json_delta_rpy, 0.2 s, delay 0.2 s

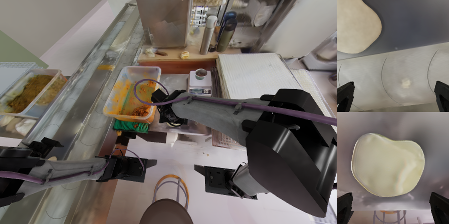R 256 22 16, 19 -1 -98, 0 -100 1, 88. L 8 564 71, 1 14 -99, 99 -17 -2, 89. Camera 59 0 516, 43 11 -90, 10 -99 -7

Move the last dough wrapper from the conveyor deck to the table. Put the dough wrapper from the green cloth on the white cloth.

{"right": {"position": {"x": 0.0, "y": 0.2, "z": 0.0}, "rotation": {"roll": -0.1, "pitch": 0.1, "yaw": 0.0}, "grip": 1.00}, "left": {"position": {"x": -7.6, "y": 7.7, "z": -2.8}, "rotation": {"roll": 0.0, "pitch": -0.1, "yaw": 1.4}}}
